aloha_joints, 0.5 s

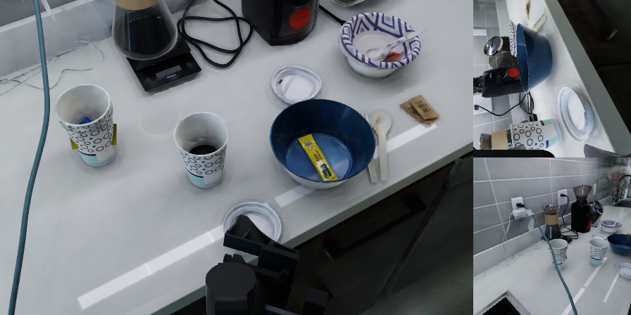R joints 20 70 23 22 18 97, 351 118 73, 92 1 -39, -39 -2 -92, 73. Camera -2 -5 813, 54 19 -82, 33 -94 0
[0.355, 1.219, 0.408, 0.387, 0.317, 1.696, 0.98]

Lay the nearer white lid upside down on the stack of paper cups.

[0.343, 1.244, 0.379, 0.408, 0.299, 1.705, 0.98]
